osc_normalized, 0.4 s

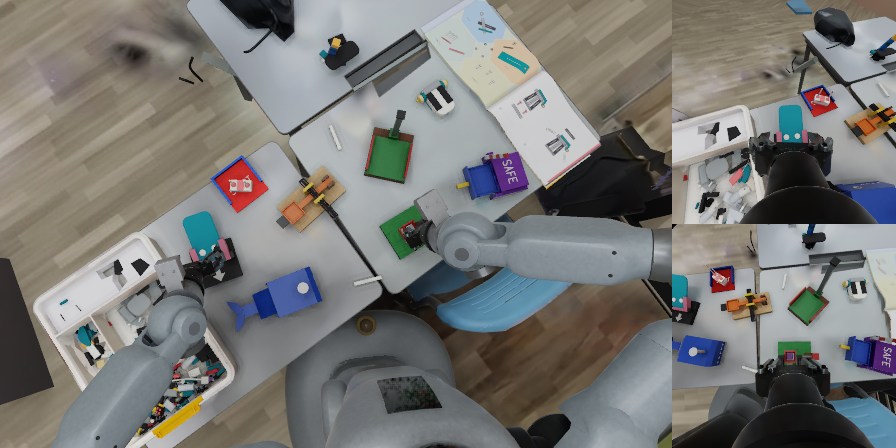R 382 -100 134, 23 12 -97, 43 -90 -1, 26. L 380 395 95, 52 10 -85, 18 -98 -1, 89. Camera 257 85 1165, 14 -2 -99, -10 -100 0

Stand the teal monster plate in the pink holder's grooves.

[0.002, -0.002, 0.002, -0.003, -0.002, 0.001, 0.48, 0.043, -0.037, -0.027, 0.006, 0.001, 0.058, -0.77]
